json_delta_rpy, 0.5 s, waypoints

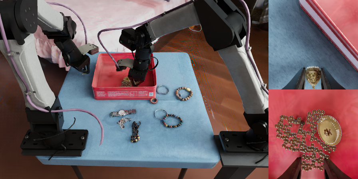R 286 61 18, 4 18 -98, 97 -23 -1, 29. L 332 281 47, 25 -22 -94, -65 -76 0, 19. Camera -314 47 557, 72 3 -70, 2 -100 -1

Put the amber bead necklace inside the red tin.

{"right": {"position": {"x": 0.0, "y": 1.1, "z": 0.4}, "rotation": {"roll": 0.3, "pitch": -0.2, "yaw": 0.2}, "grip": 0.06}, "left": {"position": {"x": 2.1, "y": -0.3, "z": 1.8}, "rotation": {"roll": 0.0, "pitch": -0.1, "yaw": 0.1}, "grip": 0.06}}
